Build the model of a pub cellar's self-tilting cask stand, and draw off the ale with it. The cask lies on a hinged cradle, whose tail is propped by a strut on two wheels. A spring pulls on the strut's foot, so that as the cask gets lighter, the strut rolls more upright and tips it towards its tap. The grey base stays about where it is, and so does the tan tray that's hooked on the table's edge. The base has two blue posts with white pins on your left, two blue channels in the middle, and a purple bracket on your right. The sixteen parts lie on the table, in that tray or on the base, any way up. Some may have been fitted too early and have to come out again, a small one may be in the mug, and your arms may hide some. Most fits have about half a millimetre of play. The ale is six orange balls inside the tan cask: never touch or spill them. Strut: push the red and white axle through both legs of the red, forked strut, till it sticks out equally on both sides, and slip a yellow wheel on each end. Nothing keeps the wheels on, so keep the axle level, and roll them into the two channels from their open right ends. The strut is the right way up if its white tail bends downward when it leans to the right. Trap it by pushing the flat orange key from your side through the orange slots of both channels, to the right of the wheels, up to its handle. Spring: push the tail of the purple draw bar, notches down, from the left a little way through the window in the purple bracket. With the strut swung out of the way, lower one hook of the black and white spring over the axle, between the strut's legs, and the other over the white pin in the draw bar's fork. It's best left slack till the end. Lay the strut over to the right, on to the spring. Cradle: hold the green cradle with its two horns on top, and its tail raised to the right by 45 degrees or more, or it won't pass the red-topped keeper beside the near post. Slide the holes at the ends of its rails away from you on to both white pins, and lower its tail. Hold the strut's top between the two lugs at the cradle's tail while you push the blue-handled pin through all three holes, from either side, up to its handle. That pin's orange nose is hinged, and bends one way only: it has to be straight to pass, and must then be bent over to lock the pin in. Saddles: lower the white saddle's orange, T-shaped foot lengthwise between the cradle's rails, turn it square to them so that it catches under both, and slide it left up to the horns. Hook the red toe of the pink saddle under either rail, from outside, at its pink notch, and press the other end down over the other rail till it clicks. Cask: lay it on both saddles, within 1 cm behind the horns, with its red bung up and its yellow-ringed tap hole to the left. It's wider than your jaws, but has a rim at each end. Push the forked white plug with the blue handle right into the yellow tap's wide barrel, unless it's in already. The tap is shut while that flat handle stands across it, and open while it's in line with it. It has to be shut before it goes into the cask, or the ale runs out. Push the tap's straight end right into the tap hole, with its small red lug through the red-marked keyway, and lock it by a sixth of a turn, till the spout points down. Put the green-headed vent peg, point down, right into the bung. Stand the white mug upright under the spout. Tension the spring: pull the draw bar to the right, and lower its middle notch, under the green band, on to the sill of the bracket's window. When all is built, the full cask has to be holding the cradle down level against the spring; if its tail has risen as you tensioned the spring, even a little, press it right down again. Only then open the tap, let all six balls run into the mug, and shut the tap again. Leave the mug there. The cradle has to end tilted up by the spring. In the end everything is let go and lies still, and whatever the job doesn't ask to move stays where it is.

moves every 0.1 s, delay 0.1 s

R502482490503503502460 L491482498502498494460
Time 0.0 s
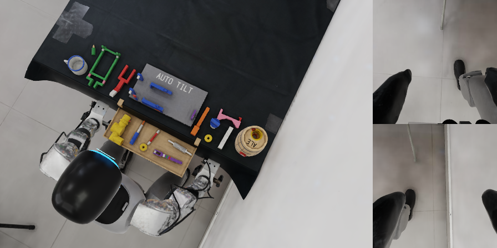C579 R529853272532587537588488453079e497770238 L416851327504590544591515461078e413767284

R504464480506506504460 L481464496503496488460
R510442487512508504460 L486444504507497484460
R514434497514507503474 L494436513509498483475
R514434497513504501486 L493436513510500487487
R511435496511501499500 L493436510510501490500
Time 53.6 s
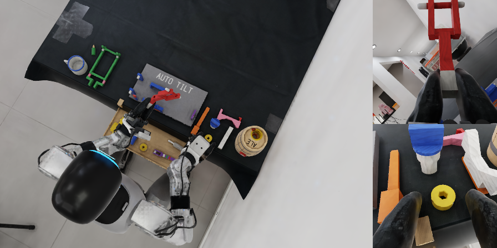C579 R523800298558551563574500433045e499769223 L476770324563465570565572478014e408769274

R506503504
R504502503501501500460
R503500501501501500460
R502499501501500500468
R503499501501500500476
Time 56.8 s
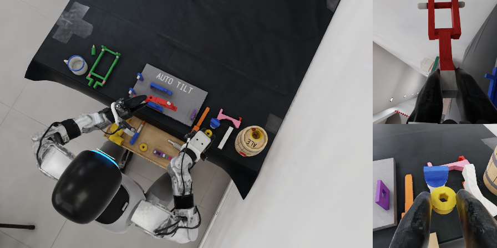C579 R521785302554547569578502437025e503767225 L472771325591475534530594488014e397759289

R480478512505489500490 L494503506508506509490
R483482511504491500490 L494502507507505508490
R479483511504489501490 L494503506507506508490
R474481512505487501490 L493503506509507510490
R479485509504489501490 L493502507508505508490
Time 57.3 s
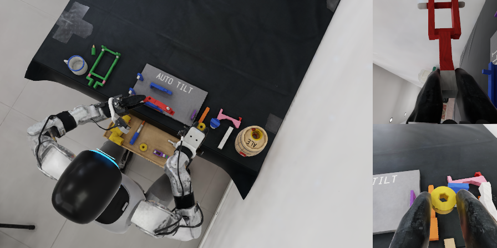C579 R514777307544542579586505449025e505767227 L471772325596483521518598495014e395755294

R476487509504488500490 L493502507508505508490
R473487510505487500490 L492501507508506509490
R465484511507483500490 L491501509511508511490
R464486510507483501490 L490502509511509511490
R464488507507483500490 L491503509511509511490
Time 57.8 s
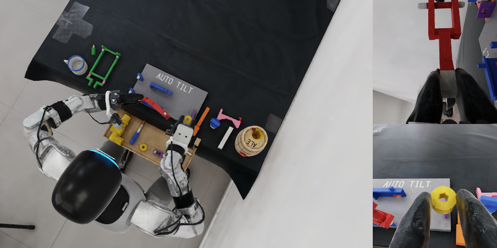C579 R502770311526535590595510469025e507766228 L469773326600495506505600507014e394750299

R464490506507483500490 L489503509511508512490
R463494504507482500490 L490502509511508512490
R465496503507483501490 L490501510511508511490
R475498501505489501490 L492501510508505508490
R480503499504491500490 L492501510507503507490
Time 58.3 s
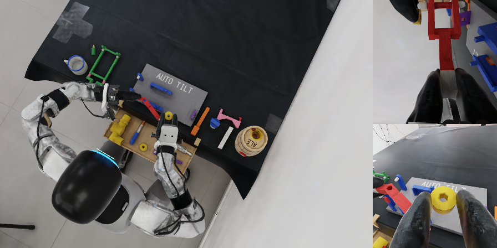C579 R487767312502526597599513494025e507766228 L466774326599511490491597521014e395745304

R482506499503492500490 L493499510507502506490
R483506499503492500490 L494498511507502505490
R485505499502493500490 L494498510506502504490
R489504498501495500490 L495498510505500503490
R492506498501497500490 L496497510504499502490
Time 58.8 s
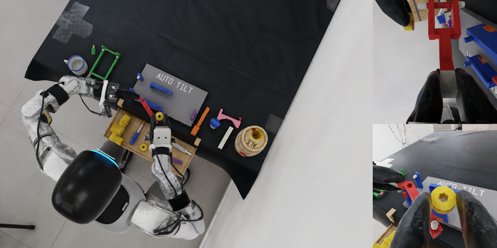C579 R481769312492522597599513505025e507766227 L464776327597519484485595528014e396742306

R494506499501498501490 L497496510503498500490
R495507499501498500490 L498495510502497500490
R495506499 L497495510502497499490
R495506499500498500490 L498494510502497499490
R495506499500498501490 L499495509502497499490
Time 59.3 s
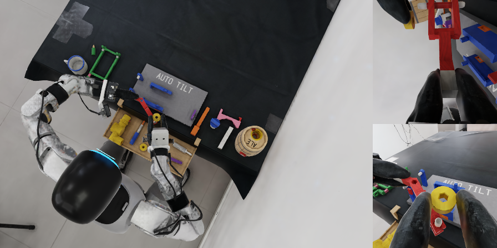C579 R479771311489521597599513508025e506766226 L463776327597521485484594529014e396742306

R495505499 L500496506
R497504499 L500497504
R498502500 L500499502
R498502500
R498502500
